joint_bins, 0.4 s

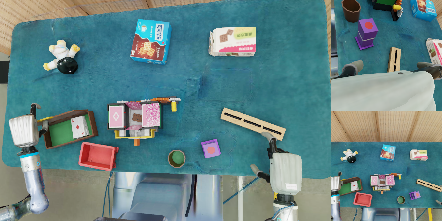R joints 1 -62 1 -100 -86 84 9, 285 -403 182, 42 58 -70, 91 -20 37, 102, tips -10 78 138, -16 167 136, -25 92 89, -46 87 89, -60 89 72. L joints -12 -90 -18 -99 69 88 60, 400 360 177, 56 -26 -79, 82 6 57, 50, tips 29 90 121, 48 140 135, 43 85 81, 56 87 66, 71 88 55. Camera 342 -253 906, 10 19 -98, 1 -98 -19

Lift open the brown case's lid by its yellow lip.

128 128 128 128 128 128 128 255 128 128 128 128 128 128 128 128 128 128 128 128 128 128 128 117 130 118 142 117 117 119 119 128 128 128 128 128 128 128 128 128 128 128 128 128 128 128
